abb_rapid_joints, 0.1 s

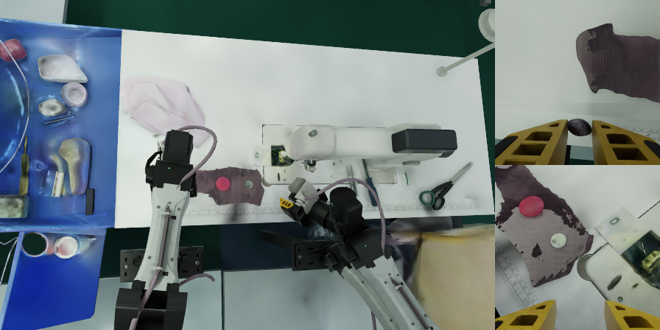R joints 23 35 14 -26 -19 -20, 171 -97 81, 45 55 -70, 77 -63 0, 33. L joints -8 78 46 -60 0 -13, 195 203 73, -2 0 -100, 8 -100 -1, 15. Camera 147 197 936, 12 -21 -97, -2 -98 21
T_ROB_R: MoveAbsJ [22.8,35.4,13.6,-26.4,-19.1,-20.2], vmax, fine, tool0;
T_ROB_R: g_MoveTo 33.1;
T_ROB_L: MoveAbsJ [-8.2,77.6,45.6,-59.8,0.2,-12.7], vmax, fine, tool0;
T_ROB_L: g_MoveTo 15.2;

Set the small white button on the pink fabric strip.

T_ROB_R: g_MoveTo 32.8;
T_ROB_L: MoveAbsJ [-12.5,76.3,45.9,-60.6,0.7,-15.0], vmax, fine, tool0;
T_ROB_L: g_MoveTo 0.0;
